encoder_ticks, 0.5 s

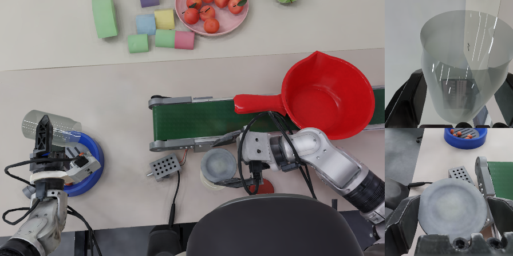R joints -27 -49 33 -22 28 19 54, 203 -9 121, -5 87 -49, 100 5 -1, 67. L joints 2 79 -38 -6 8 17 44, 297 312 129, 99 7 -7, -8 4 -100, 58. Camera 75 50 730, 32 -2 -95, -6 -100 0
1742,1490,2423,1796,2372,2268,2668,67,2070,2947,1619,1979,2142,2238,2546,58

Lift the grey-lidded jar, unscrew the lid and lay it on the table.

1767,1474,2351,1637,2404,2285,2607,26,2006,2863,1697,2057,1807,1978,2309,16
